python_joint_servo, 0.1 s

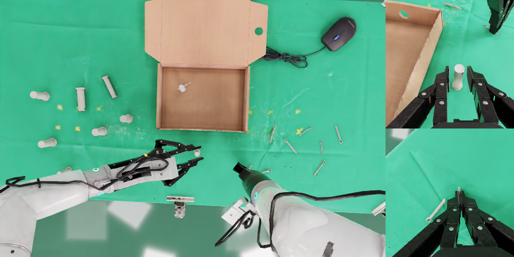R joints 86 -72 -96 79 -122 -65 14, 300 -141 12, 1 0 -100, 59 81 1, 2. L joints -64 69 47 -19 60 64 38, 355 -2 44, 17 -79 -58, -98 -21 0, 26. Camera 455 -1 871, -4 1 -100, 1 -100 -1
right.servo_j([1.499, -1.253, -1.684, 1.371, -2.128, -1.141, 0.252])
right.gripper.move(0.002)
left.servo_j([-1.115, 1.203, 0.813, -0.325, 1.052, 1.111, 0.667])
left.gripper.move(0.026)

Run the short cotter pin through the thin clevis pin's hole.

right.servo_j([1.502, -1.254, -1.683, 1.372, -2.124, -1.146, 0.254])
right.gripper.move(0.000)
left.gripper.move(0.027)
